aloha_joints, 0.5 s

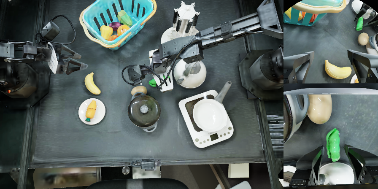R joints 0 19 14 0 54 -11, -10 -61 23, 0 4 -100, 98 21 1, 46. L joints 11 -45 79 6 1 -38, 46 223 95, 14 -80 -58, -77 -46 44, 62. Camera -292 10 792, 28 0 -96, -3 -100 -1
[0.188, -0.791, 1.382, 0.098, 0.026, -0.663, 1.00, 0.004, 0.329, 0.240, 0.001, 0.947, -0.186, 0.74]

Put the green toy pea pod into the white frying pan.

[0.188, -0.791, 1.383, 0.098, 0.026, -0.663, 1.00, 0.004, 0.345, 0.251, 0.006, 0.947, -0.187, 0.27]
